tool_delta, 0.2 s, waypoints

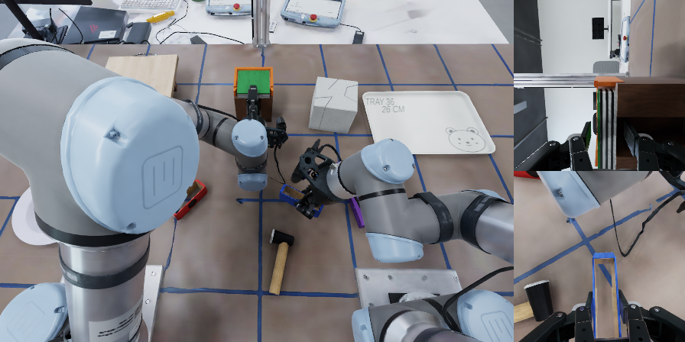R 111 655 283, -32 93 19, 50 0 87, 30. L -17 604 614, 0 0 100, 0 100 0, 42. Camera 725, -1 87 49, 100 1 0

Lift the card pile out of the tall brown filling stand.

R500500500500500500470 L500500512500500500499
